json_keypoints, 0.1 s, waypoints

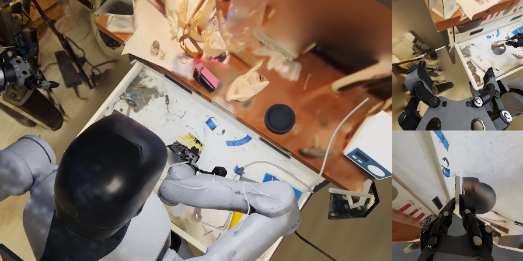R 342 -6 109, 60 19 -78, -79 4 -61, 8. L 258 443 355, 76 -33 -56, -39 -92 1, 121. Camera 37 -237 1659, 23 16 -96, 58 -81 0
{"right": {"points": [269.3, -28.9, 201.9, 352.9, -6.8, 117.5, 330.4, -5.7, 100.3]}, "left": {"points": [166.8, 482.8, 422.3, 231.0, 378.6, 356.2, 285.6, 508.1, 354.5]}}

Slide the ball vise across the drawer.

{"right": {"points": [266.3, -35.4, 200.6, 344.8, 0.0, 116.3, 329.4, -1.8, 103.6]}}
